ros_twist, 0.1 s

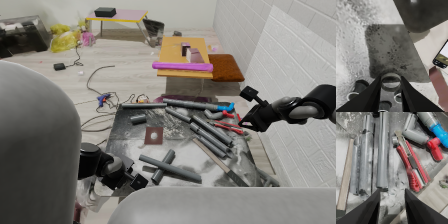R 456 -208 132, 37 40 -84, 72 -69 -1, 30. L 282 231 21, 0 -1 -100, -87 48 0, 24. Base. Camera 63 58 611, 68 2 -73, 1 -100 -2

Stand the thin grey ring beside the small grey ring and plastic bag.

right_twist: {linear: {x: 0.000, y: 0.000, z: 0.000}, angular: {x: 0.00, y: 0.00, z: 0.00}}
right_gripper: {position: 0.030}
left_twist: {linear: {x: 0.005, y: -0.006, z: -0.020}, angular: {x: -0.01, y: 0.02, z: 0.00}}
left_gripper: {position: 0.018}
cmd_vel: {linear: {x: 0.000, y: 0.000}, angular: {z: 0.00}}
